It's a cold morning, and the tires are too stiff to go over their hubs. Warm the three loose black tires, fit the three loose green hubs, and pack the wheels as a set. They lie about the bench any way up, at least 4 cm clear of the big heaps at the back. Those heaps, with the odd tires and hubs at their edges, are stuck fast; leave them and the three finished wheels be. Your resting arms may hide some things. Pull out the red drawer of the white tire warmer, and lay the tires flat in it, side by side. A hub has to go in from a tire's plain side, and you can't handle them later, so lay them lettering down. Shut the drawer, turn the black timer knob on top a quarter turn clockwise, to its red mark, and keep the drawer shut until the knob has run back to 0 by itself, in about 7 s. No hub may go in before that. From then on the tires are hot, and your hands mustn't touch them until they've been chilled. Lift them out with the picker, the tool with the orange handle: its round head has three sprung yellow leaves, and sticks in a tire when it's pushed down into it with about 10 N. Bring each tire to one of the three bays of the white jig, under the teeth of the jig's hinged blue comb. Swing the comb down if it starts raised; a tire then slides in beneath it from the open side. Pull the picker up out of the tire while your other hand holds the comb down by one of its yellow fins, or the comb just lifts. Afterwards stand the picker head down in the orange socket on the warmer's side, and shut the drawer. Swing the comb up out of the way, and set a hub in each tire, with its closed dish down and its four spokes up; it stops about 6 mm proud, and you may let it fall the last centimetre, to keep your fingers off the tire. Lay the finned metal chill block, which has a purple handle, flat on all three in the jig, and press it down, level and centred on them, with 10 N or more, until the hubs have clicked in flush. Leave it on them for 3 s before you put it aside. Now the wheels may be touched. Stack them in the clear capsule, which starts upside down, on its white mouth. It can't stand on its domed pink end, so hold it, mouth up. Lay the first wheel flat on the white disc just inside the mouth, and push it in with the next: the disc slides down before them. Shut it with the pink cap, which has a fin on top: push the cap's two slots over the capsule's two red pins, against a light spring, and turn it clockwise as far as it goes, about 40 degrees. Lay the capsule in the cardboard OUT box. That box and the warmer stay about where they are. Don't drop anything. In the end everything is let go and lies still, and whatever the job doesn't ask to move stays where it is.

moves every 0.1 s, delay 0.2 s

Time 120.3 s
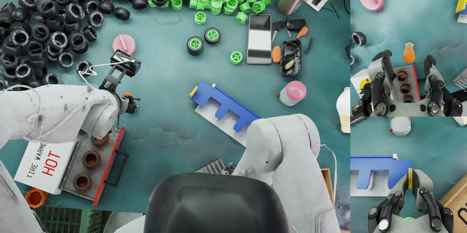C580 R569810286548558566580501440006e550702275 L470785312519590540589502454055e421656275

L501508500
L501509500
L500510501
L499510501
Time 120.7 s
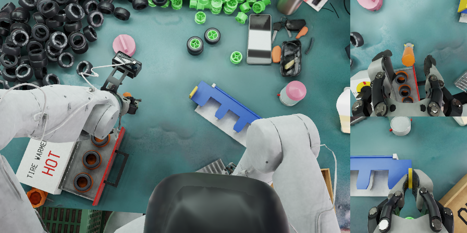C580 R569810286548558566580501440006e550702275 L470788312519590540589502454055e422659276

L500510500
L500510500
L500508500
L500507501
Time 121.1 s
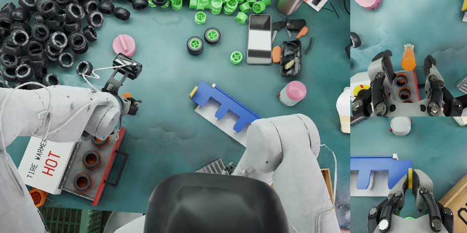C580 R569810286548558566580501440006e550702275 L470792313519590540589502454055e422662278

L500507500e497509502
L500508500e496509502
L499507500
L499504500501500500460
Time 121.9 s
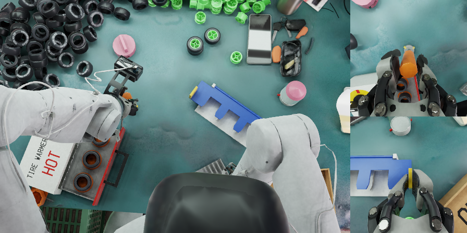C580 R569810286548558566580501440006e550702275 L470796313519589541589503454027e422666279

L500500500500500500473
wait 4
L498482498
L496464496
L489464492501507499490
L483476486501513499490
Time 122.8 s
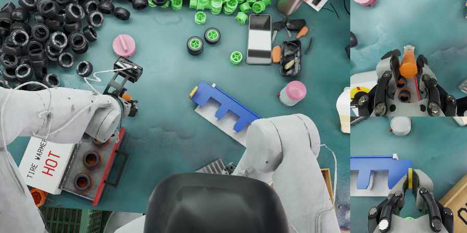C580 R569810286548558566580501440006e550702275 L470793311519590539588502453027e421664278

L475488478500515501490
L475491476500516501490
L474493475500516500490e480488480
L474494475501515500490e479490480
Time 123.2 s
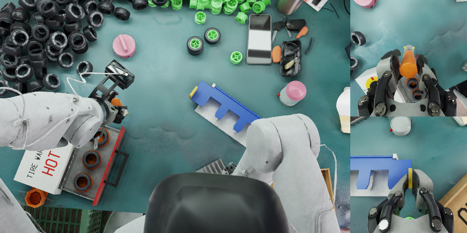C580 R569810286548558566580501440006e550702275 L464785306525590537580502440027e416654271

L483496485500507500490
L487496487500507500490
L486496486501510499490
L484497484500509500490
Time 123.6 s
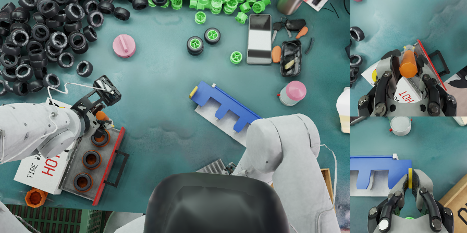C580 R569810286548558566580501440006e550702275 L454783296532590530565503424027e410650265

L490498492500505500490
L493497494500504500490
L493497493500505500490
L492497493500505500490
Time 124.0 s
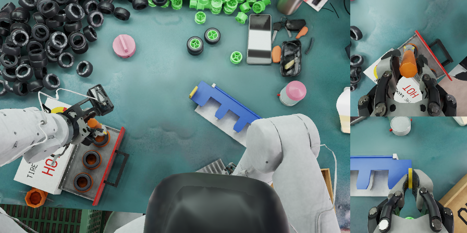C580 R569810286548558566580501440006e550702275 L449782291536590527556502417027e408648262

L494497494500504499490e494498493
L495498495500503499490e494499494
L495498495501503500490
L495498496501503500490
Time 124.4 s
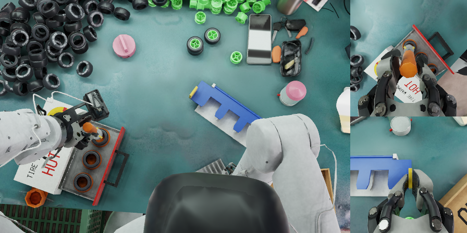C580 R569810286548558566580501440006e550702275 L446781288537590524550502413027e407646261

L495498495500503500490
L497498497
L499498500
hold
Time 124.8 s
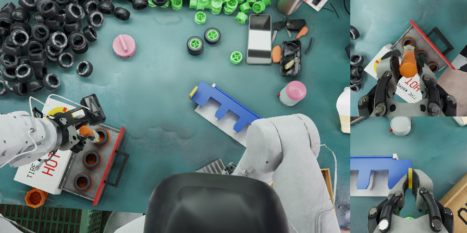C580 R569810286548558566580501440006e550702275 L444781286538590522546502411027e407646260

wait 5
L501503500
L502505501
L503507502
L503507503
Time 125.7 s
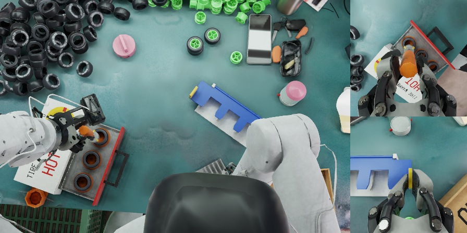C580 R569810286548558566580501440006e550702275 L443781286538590522546502411027e407646260

L503508502
L502508502
L502508501500500499490
L501506502
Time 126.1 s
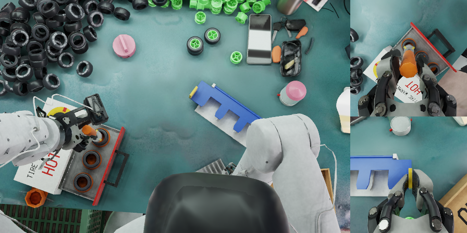C580 R569810286548558566580501440006e550702275 L445784287539589522546502411027e407648262

L501507501
L501507501
L500506500
L500506501
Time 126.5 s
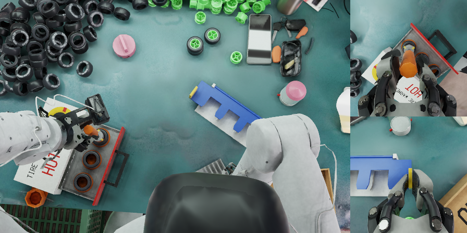C580 R569810286548558566580501440006e550702275 L446786287539589522546502411027e407651264

L500507501
L500505500
L499506500
L500507501
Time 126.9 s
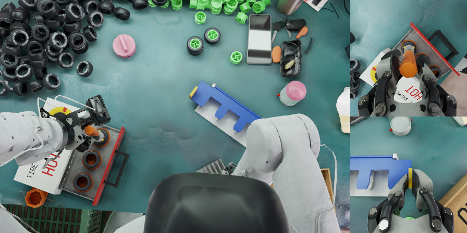C580 R569810286548558566580501440006e550702275 L446788287539589522546502411027e407653265

L500506501
L500504501e495506499
L499504501e494506499
L499505500
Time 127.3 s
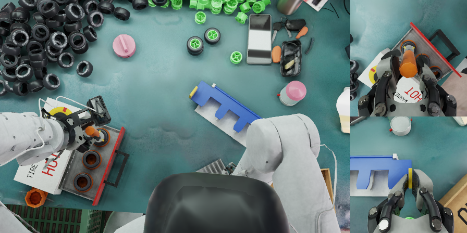C580 R569810286548558566580501440006e550702275 L446790287539589522546502411027e407654266

L500506500
L500507500
L499507499
L499506500
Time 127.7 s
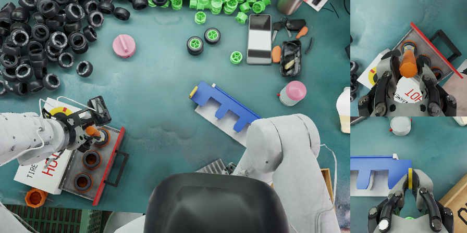C580 R569810286548558566580501440006e550702275 L446792288540589522546502411027e405656266

L499506500
L499506500
L498506500
L500500500
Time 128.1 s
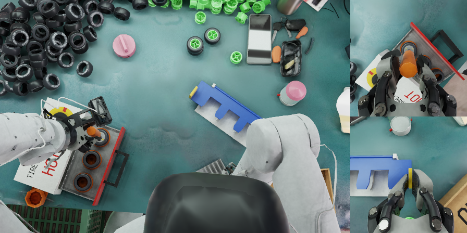C580 R569810286548558566580501440006e550702275 L446793288540589522545502411027e405658267

L500500500500500500490
hold
hold
hold
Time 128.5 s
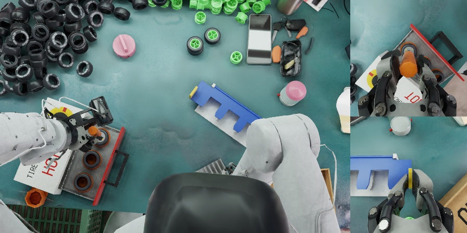C580 R569810286548558566580501440006e550702275 L447793288540589522545502411027e405658267

hold
L498490499
L497479499
L499462501
L500452502
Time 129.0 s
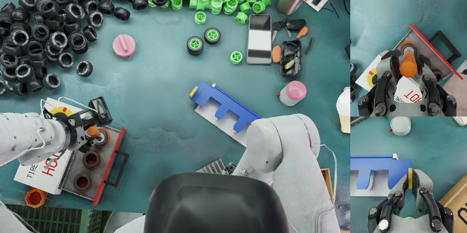C580 R569810286548558566580501440006e550702275 L447791287541589522545502411027e405655265

L515466505501505500490e498478480
L529486507501510500490e502497499
L537495505501512498490
L536500503500512499490
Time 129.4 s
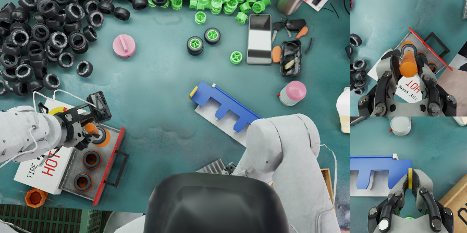C580 R569810286548558566580501440006e550702275 L450777288541589520541502409027e406645258

L537503501500512500490
L538505501500512500490
L524504500500508500490e507509511
L524504500499508500490e506510511
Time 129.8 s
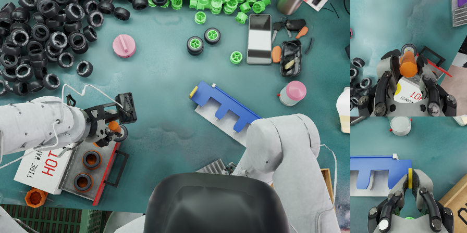C580 R569810286548558566580501440006e550702275 L464777289545588513525502403027e411647264

L531504500499510499490
L539504500500512499490
L525504500500507500490
L525504499500507500490
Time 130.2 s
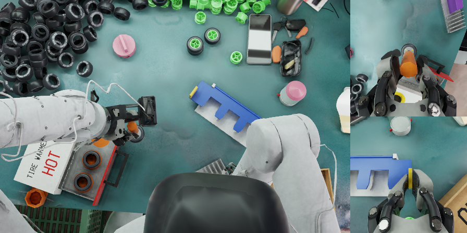C580 R569810286548558566580501440006e550702275 L473778288546588507513501401027e415650268

L530505500500510500490
L538505499500512499490e520514515
L524504500500508499490e510511510
L525504499500507499490
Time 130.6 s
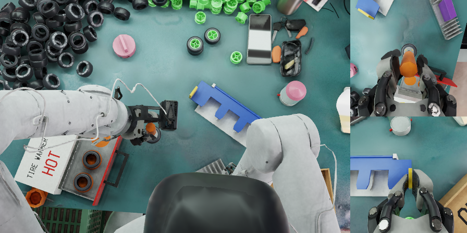C580 R569810286548558566580501440006e550702275 L486780288547588500498501400027e424653274

L531505500500510500490
L539505499500512499490
L525504501500507500490
L525504500500507500490
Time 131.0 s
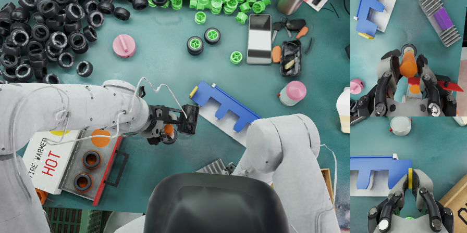C580 R569810286548558566580501440006e550702275 L495781288548588495487501401027e430656278

L531504500500510500490e518515508
L539504500500512499490e522518509
L526503501500507499490
L525504500500507499490
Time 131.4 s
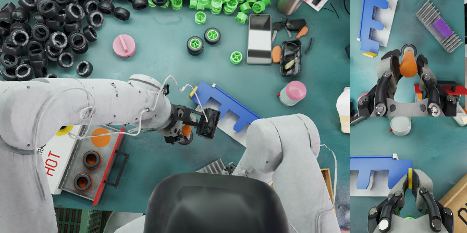C580 R569810286548558566580501440006e550702275 L507783288546588488472501404027e440661281

L531505500499510499490
L537504500500511499490
L526503501500507499490
L521503500500506499490
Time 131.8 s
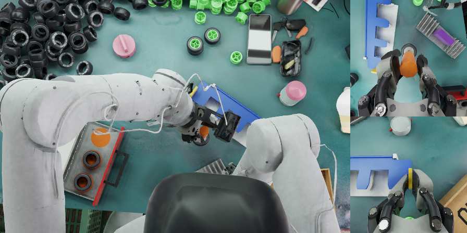C580 R569810286548558566580501440006e550702275 L518784288545587481460501409027e448666283

L520503501500505500490
L520502500500505499490
L516502500500504499490
L512502500500503500490
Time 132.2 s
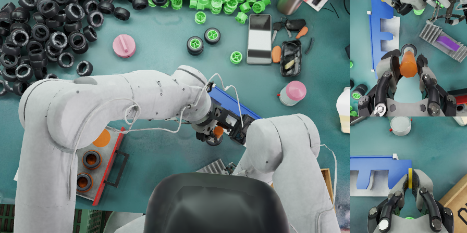C580 R569810286548558566580501440006e550702275 L527785288543587477451501413027e456669283

L511501500500503500490
L510501500
L509501500500502499490
L509501499
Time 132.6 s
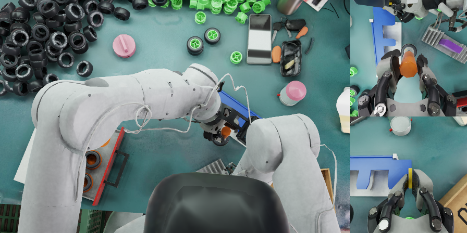C580 R569810286548558566580501440006e550702275 L530786288542587475447501415027e459671283

L509501500499502499490
L506501500
L503501501
Le504498499
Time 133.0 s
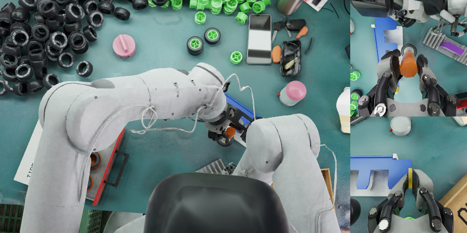C580 R569810286548558566580501440006e550702275 L533786288542587474445501417027e462673283

Le504498499
hold
L501499502
L501499502
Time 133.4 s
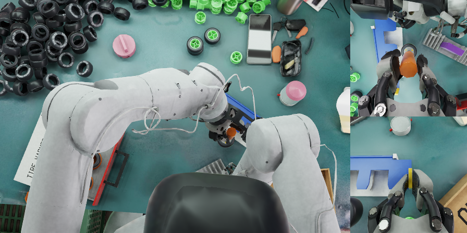C580 R569810286548558566580501440006e550702275 L534786287542587473444501417027e463673282

L501500501
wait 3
L509510497
L517520493
L513523491
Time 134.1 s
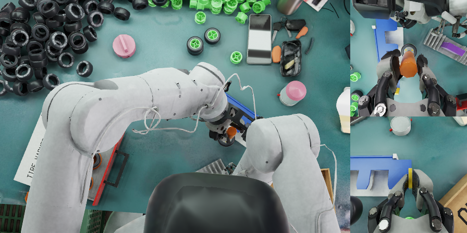C580 R569810286548558566580501440006e550702275 L535787288542587474445502417027e464674282

L506520495
L506512500
L511506499
L514502498
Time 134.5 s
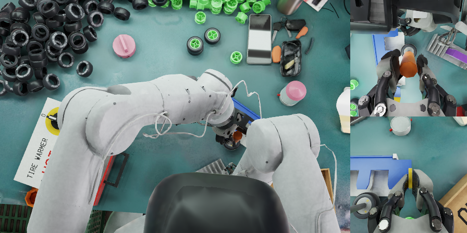C580 R569810286548558566580501440006e550702275 L539794286542587474445501417027e468680282

L515501498
L515501501
L514501505
L512501509
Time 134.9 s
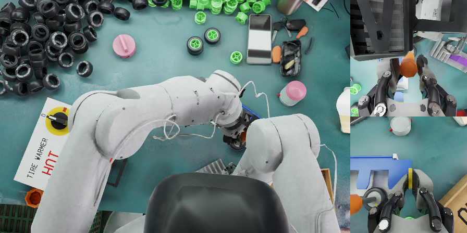C580 R569810286548558566580501440006e550702275 L544795286542587474445501417027e472683280

L509501510
L507501509
L503501504
L503501503
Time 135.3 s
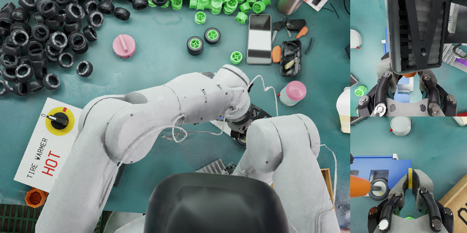C580 R569810286548558566580501440006e550702275 L549795289542587473445501417027e475686279

L503501504
L504501505
L504501505
L504501505
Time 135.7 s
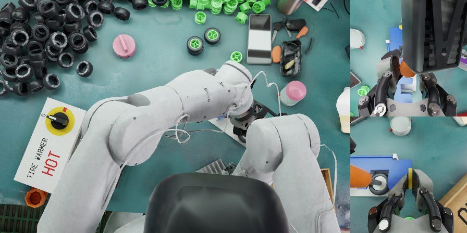C580 R569810286548558566580501440006e550702275 L550795292542587474445501417027e477689278

L502502503
hold
L499501498
hold
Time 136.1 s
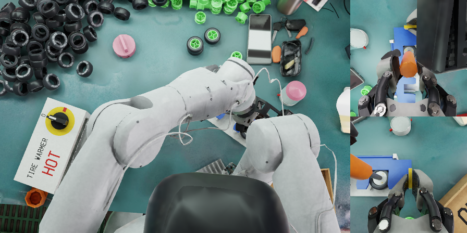C580 R569810286548558566580501440006e550702275 L552795294542587474445502417027e478691278

hold
hold
hold
hold
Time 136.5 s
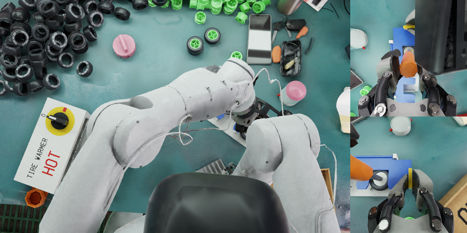C580 R569810286548558566580501440006e550702275 L552795293542587473445501417027e478691278

hold
L500498501
L500497501
L500494500
L500491500
L500486501
L501482501
L501478501
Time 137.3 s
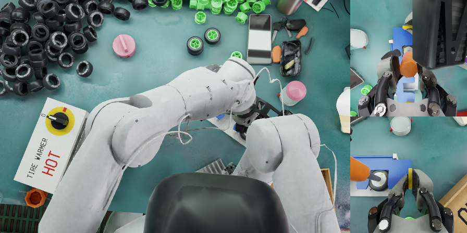C580 R569810286548558566580501440006e550702275 L551793293542587473444501417027e478689278

L500477500
L500486501
L500495501
hold
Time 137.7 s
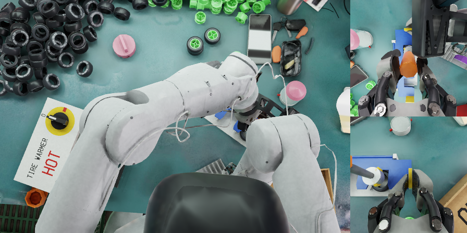C580 R569810286548558566580501440006e550702275 L552785293542587473445501417027e476683278

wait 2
L489492498500498500490
L478484496500496500490
L470480496500494500490
L468482494500493500490
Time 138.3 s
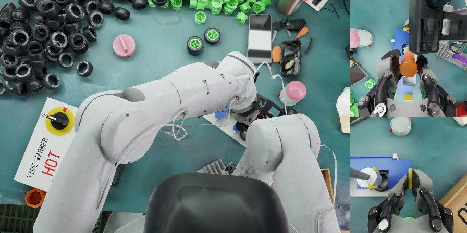C580 R569810286548558566580501440006e550702275 L549782293543587474446501416027e473678279

L466483492500493501490
L479489495500496501490e475485502
L477495495500496500490e474491502
L472498493500494499490
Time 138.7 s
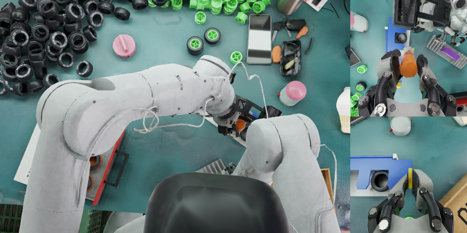C580 R569810286548558566580501440006e550702275 L537776291544587478454501411027e461666281

L462499491500494500490
L476499495500496500490
L476500495499496500490
L470499494500494500490
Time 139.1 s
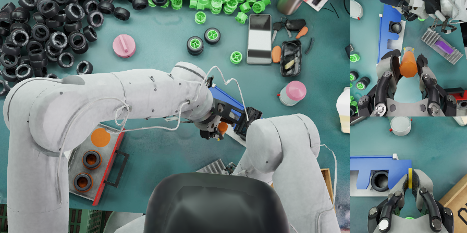C580 R569810286548558566580501440006e550702275 L528775289546587482460502408027e452662281

L461500493500493501490
L475500494500496501490
L476500495500496500490e475498496
L470500494500494500490e468497494
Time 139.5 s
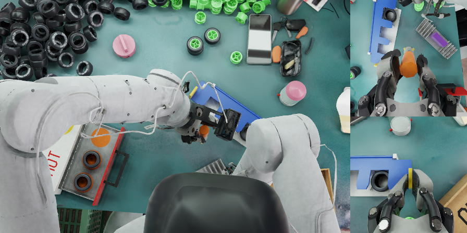C580 R569810286548558566580501440006e550702275 L515775286547587485468501405027e441658280

L463500493500493500490
L476500494500496500490
L477500495500495500490
L470499494500494500490
